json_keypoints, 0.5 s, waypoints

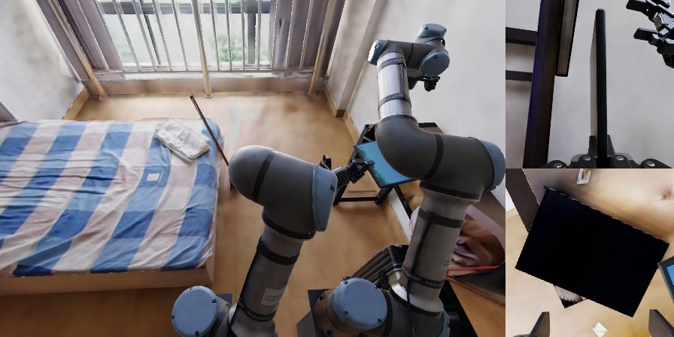R 702 -552 136, 0 0 -100, -92 39 0, 88. L 483 -424 42, 28 -93 22, 6 25 97, 9. Camera -117 76 769, 63 -4 -77, -5 -100 1
{"right": {"points": [701.7, -552.0, 256.2, 751.1, -573.2, 136.2, 652.3, -530.8, 136.2]}, "left": {"points": [449.3, -312.3, 15.4, 483.9, -420.8, 56.2, 482.2, -428.0, 27.8]}}

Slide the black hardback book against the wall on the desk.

{"right": {"points": [701.7, -552.1, 256.2, 751.1, -573.3, 136.2, 652.3, -530.8, 136.2]}, "left": {"points": [448.6, -230.1, 7.6, 490.0, -318.4, 78.3, 487.9, -330.2, 61.9]}}
